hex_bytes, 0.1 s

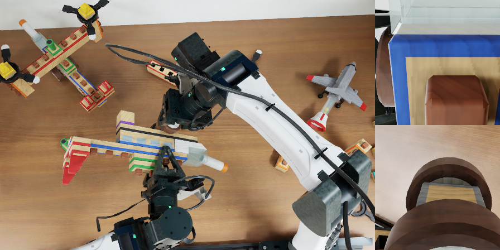R -41 658 260, -53 84 -10, 84 54 4, 51. L -62 675 191, -7 11 99, -47 87 -12, 32. Camera 893, -1 93 36, 100 1 0

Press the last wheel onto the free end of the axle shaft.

8067FC8037FD7F3804E5B8008008008057FC80CFFF
